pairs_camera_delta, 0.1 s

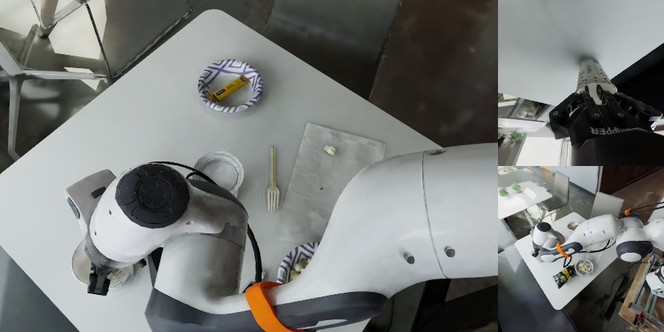R -249 157 669, -44 38 81, -8 88 -46, 26. Camera 765, 1 -45 -89

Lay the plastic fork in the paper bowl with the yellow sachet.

position x=+0 y=-1 z=-1 rotation rx=+0.4 ry=+0.6 rz=-0.1 grip=+1
